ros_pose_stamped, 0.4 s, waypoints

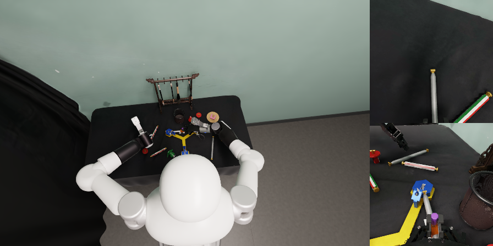R 538 3 58, 21 91 -37, 98 -22 2, 11. L 492 294 61, 44 24 -87, 48 -87 0, 27. Camera 0 -2 1267, 44 0 -90, -5 -100 -2
right_pose: {position: {x: 0.5377, y: 0.0034, z: 0.0585}, orientation: {x: -0.643, y: -0.520, z: -0.443, w: 0.345}}
right_gripper: {position: 0.0111}
left_pose: {position: {x: 0.4917, y: 0.2945, z: 0.0610}, orientation: {x: -0.935, y: -0.242, z: -0.250, w: 0.065}}
left_gripper: {position: 0.0272}

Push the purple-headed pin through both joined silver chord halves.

right_pose: {position: {x: 0.5374, y: 0.0042, z: 0.0527}, orientation: {x: -0.644, y: -0.522, z: -0.441, w: 0.345}}
right_gripper: {position: 0.0000}
left_pose: {position: {x: 0.4917, y: 0.2946, z: 0.0610}, orientation: {x: -0.935, y: -0.242, z: -0.250, w: 0.065}}
left_gripper: {position: 0.0281}
